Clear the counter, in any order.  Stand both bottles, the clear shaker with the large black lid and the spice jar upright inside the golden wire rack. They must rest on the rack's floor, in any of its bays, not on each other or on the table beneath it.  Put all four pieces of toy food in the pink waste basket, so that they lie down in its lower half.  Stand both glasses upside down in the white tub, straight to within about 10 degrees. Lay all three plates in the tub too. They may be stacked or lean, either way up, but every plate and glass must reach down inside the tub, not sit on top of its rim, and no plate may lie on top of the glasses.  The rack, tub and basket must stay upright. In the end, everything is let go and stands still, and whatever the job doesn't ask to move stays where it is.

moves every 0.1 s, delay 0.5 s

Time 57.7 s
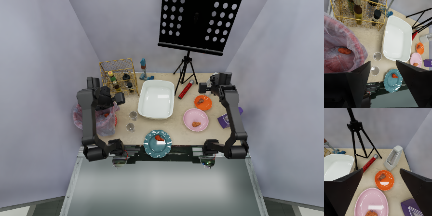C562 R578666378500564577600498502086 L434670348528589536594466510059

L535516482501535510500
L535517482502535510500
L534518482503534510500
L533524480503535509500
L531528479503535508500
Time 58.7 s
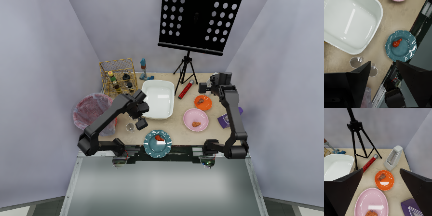C562 R578666378500564577600498502086 L471689325516599504540497408059

L524533480504530505500
L517524484504522504500
L512516489502515502500
L506507496501506500500
L502503499
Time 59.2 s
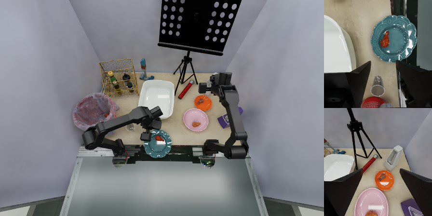C562 R578666378500564577600498502086 L484707313508600502480504402059

hold
hold
hold
hold
L506515499500499501500
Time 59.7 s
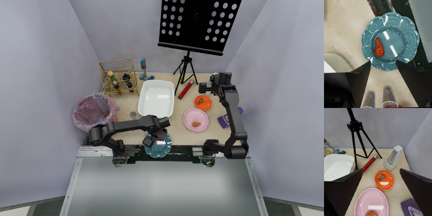C562 R578666378500564577600498502086 L489716307505600504452506413059

L512529497499497500500
L511533497499496500500
L509528498499497500500
L506521499
L503517500
L501512500
L501508500
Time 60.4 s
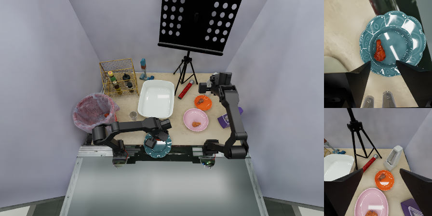C562 R578666378500564577600498502086 L492723306504600504454506411059

L500507500500500500487
L500509500500500500487
L500506500
L499503499
L499500500500500500460
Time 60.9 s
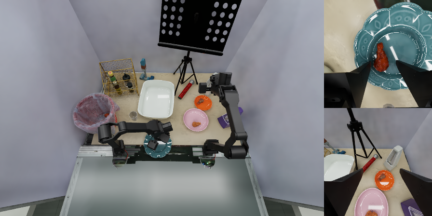C562 R578666378500564577600498502086 L494732306504600504456506410059

L500500500500499500460
L501500500500500500465
L500500500500500500467
L501500500500500500468
L500500500500500500468
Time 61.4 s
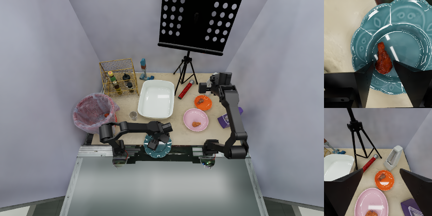C562 R578666378500564577600498502086 L494735306504600504456506410041

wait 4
L496481502500499500490
L492462504501497500490
L482452512503493499490
L474453518504489499490
L468454526505484499490
L463454529506482499490
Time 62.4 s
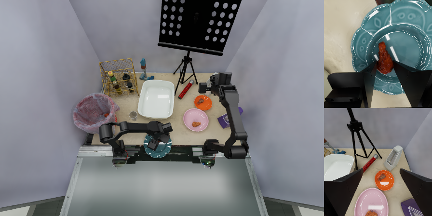C562 R578666378500564577600498502086 L494734306505600504457506410033

L460454530506481499490
L460455529506480499490
L457458528507478500490
L453462526507477501490
L447468523507477501490
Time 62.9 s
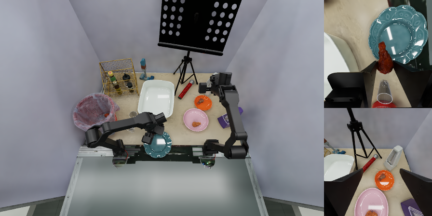C562 R578666378500564577600498502086 L485714313504599510470511405033

L443472521507476501490
L441474520508475502490
L441474519507475503490
L441474519506475504490
L440474519506475505490
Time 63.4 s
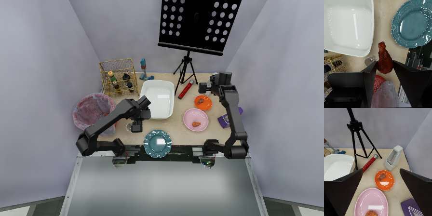C562 R578666378500564577600498502086 L462691329498597523509523403033

L439476518506476506490
L439478516505477506490
L437486510504475507490
L436493506505473507490
L435500502504473507490
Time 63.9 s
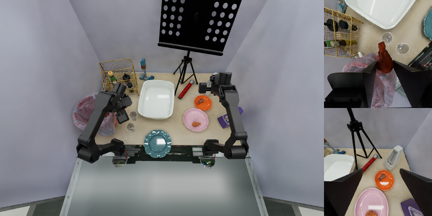C562 R578666378500564577600498502086 L433678340482594530548535420033

L434503499504473507490
L444512498503478506490
L455519498502483505490
L474532500501491503490
L488542500500496502490
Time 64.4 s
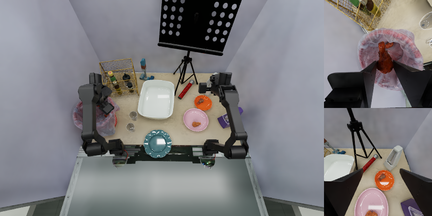C562 R578666378500564577600498502086 L402671347459588525572548450033

L497552502
L498555501
L499560501
L500561501
L500555501
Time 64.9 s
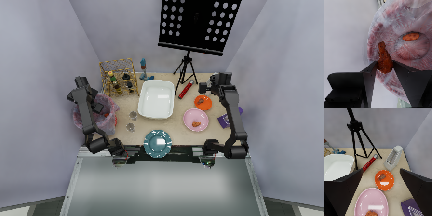C562 R578666378500564577600498502086 L380681347446583514579556474033

L499549501
L499537501
L500529501
L500517501
L500511500
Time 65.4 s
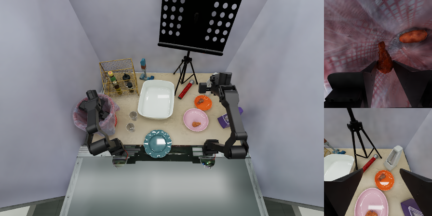C562 R578666378500564577600498502086 L379707347445583513579556474033

L499504500501500500516
L499501500501500500516
L500500500500500500515
hold
hold
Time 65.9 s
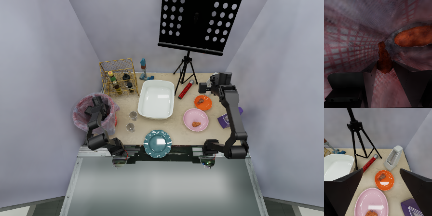C562 R578666378500564577600498502086 L379725347445583514578556474033

hold
hold
hold
hold
hold
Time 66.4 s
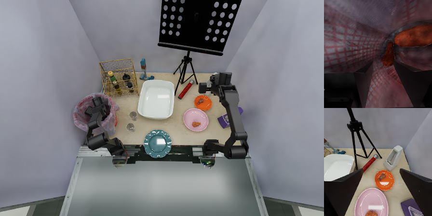C562 R578666378500564577600498502086 L379726347445583514579556475047

hold
L500480500
L500459499
L501443499
L501438499
L501435499
L501433499
L505437499
L509440501501501499500
L525458506503504497500
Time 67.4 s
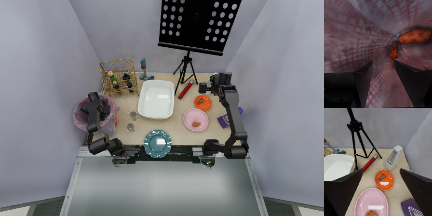C562 R578666378500564577600498502086 L379709347445583514579556474047

L539472510505507496500
L554487515506510494507
L562494517507512492507
L566499518506513491507
L566499517506513491500
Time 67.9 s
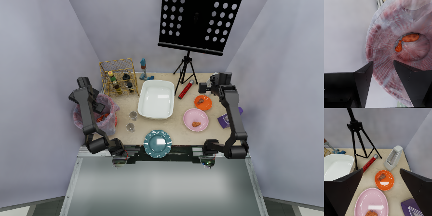C562 R578666378500564577600498502086 L381680347445583514578556474047

L566502513505513491500
L565508510504514491500
L565515504503514492500
L565521501502515492500
L564522498501514491500
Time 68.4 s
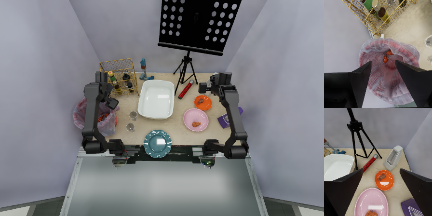C562 R578666378500564577600498502086 L407672355458585531579551466056

L564523497500514491500
L564523496500513492500
L564523497499512492500
L564522497498511492500
L564522497498509492500
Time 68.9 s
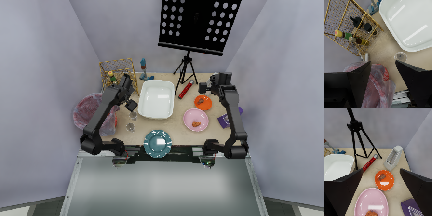C562 R578666378500564577600498502086 L443678358482587545575542448057

L565522496498507492500
L565523496497506492500
L565522494497506492500
L564521493496506492500
L562521488496507493500
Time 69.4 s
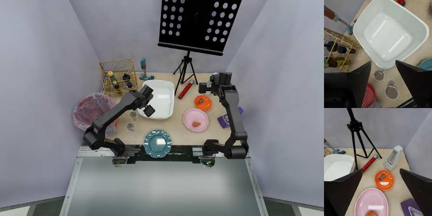C562 R578666378500564577600498502086 L475689356504589545567532433057

L562520483495509493500
L561521478495510494500
L561520475494511494500
L559520474494510495500
L560519474494510494500
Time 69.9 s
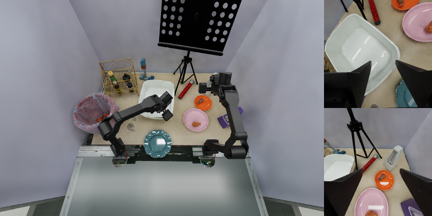C562 R578666378500564577600498502086 L504700354518589541563521425057

L557518476494509495500
L555518476494508495500
L540513482496505497500
L527509487497504498500
L513503495
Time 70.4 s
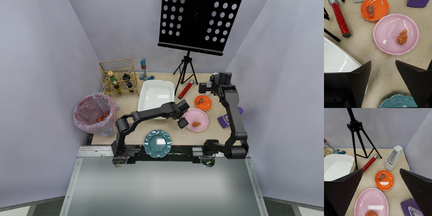C562 R578666378500564577600498502086 L538712342534590527550507414057

L504502498
hold
hold
hold
hold
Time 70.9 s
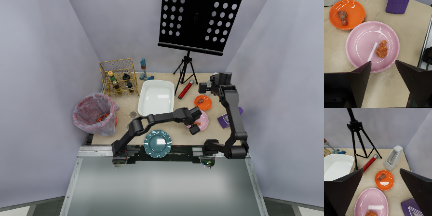C562 R578666378500564577600498502086 L558719333541590516541497409057

hold
L510511505501501500500
L520522507502503501500
L521525508502503501500
L518521507
L513517505
L509514504
L505510502
L503506502
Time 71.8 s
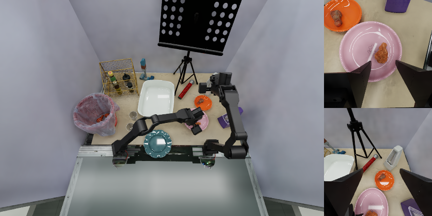C562 R578666378500564577600498502086 L563725334541590516539498408057

L502505500500501500495
L502504500500501500495
L500503500
hold
L500500500500500500460
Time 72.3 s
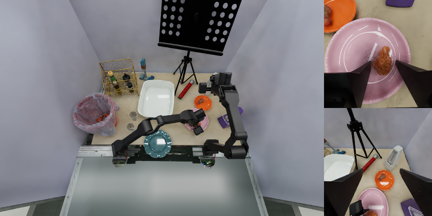C562 R578666378500564577600498502086 L568732336541590516538499408057

L501499500500500499460
L501499500500500499460
L500500500500500500462
L500500500500500500462
L500500501500500500462
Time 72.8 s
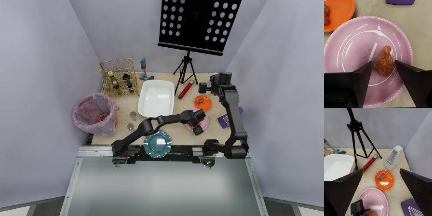C562 R578666378500564577600498502086 L568734336541590516538499407047

hold
hold
hold
hold
hold
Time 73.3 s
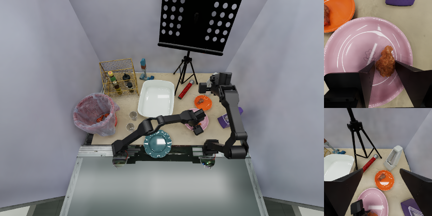C562 R578666378500564577600498502086 L568734336542590516538499407039

hold
L490484501500497500490
L481468502499495500490
L465464511497487498490
L454469519495480496490
L445476525494474496490
L442477527494472496490
L440478527494471495490
L439478528494470495490
L439477526494470494490
L439477525494469494490
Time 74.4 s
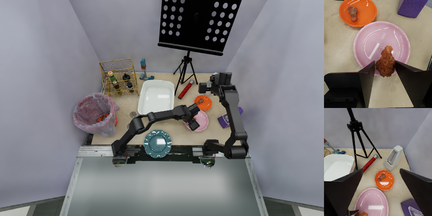C562 R578666378500564577600498502086 L556721340541589519552494415039

L438477518495471494490
L436477513495473494490
L435476507496475494490
L435476505496475493490
L436476504496474493490
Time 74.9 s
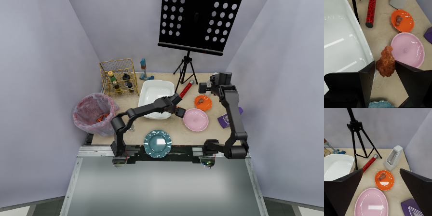C562 R578666378500564577600498502086 L524707356535588532588481457039

L435475504497473493490
L435476503497471492490
L435476503497470492490
L435475504498469492490
L435474504499468492490
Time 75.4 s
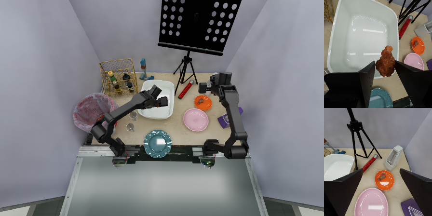C562 R578666378500564577600498502086 L491694363527587540595470502039

L434474504500466492490
L435474503500466492490
L435479500501466492490
L435483497502465491490
L436490492502465490490
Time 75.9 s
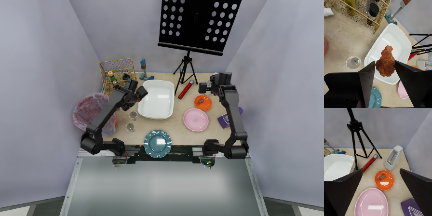C562 R578666378500564577600498502086 L457682365515586548576459550039

L435494488503465490490
L436498485504465491490
L436499484504464491490
L440503486505467492490
L445506487505470493490
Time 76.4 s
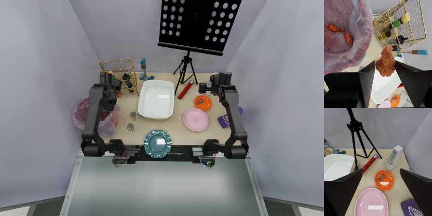C562 R578666378500564577600498502086 L423671365495585553528451582039

L462521492503480495490
L477532495502488497490
L490547499501495498490
L496553500
L500561501
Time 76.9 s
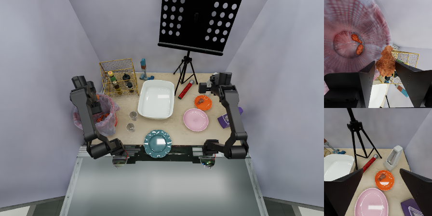C562 R578666378500564577600498502086 L390671357476583550470445578039

L500563501
L499558501
L499552501
L499540501
L500531501
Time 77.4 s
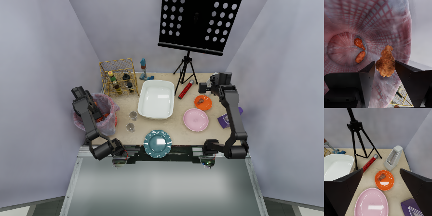C562 R578666378500564577600498502086 L382692355472583548456445571039

L500518501
L500512500
L500506500500500500516
L501502500500500500516
L500500500500500501515
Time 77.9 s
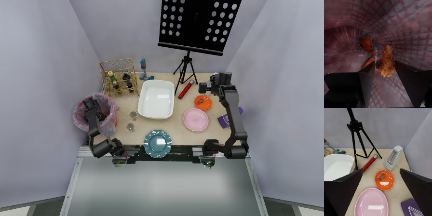C562 R578666378500564577600498502086 L382716355472583548456445571039

hold
hold
hold
hold
hold
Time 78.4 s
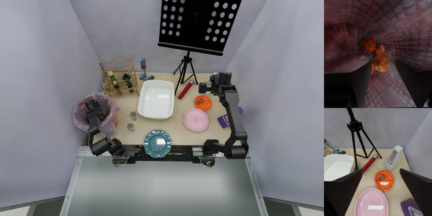C562 R578666378500564577600498502086 L382721355472583548456444570054

hold
R485509487500488493482 L501479500
R470518475499476487482 L501459500
R462522468499470484475 L501442500
R463522468500470484489 L501439498
R464521468501469484473 L501435498
R465522467502468484490 L501433499
R468522465503469485489 L503435499503501501500
